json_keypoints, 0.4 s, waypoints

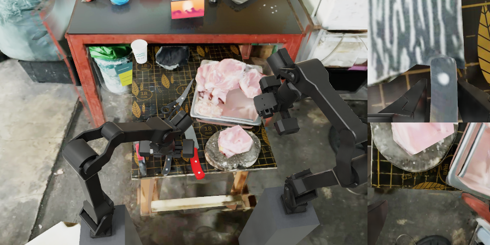R 225 -254 213, 24 6 -97, 96 11 24, 85. L 232 81 29, 30 -4 -95, -15 -99 0, 19. Camera -313 87 941, 59 -7 -80, -12 -99 0
{"right": {"points": [196.3, -260.9, 329.5, 174.3, -259.8, 200.4, 275.6, -248.2, 226.0]}, "left": {"points": [195.5, 85.9, 143.7, 228.6, 61.3, 29.3, 234.5, 100.1, 29.4]}}

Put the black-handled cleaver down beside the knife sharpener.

{"right": {"points": [196.2, -260.0, 328.9, 174.1, -259.1, 199.6, 275.9, -247.4, 225.5]}, "left": {"points": [196.1, 85.6, 133.8, 230.5, 70.8, 19.4, 233.5, 90.6, 19.5]}}
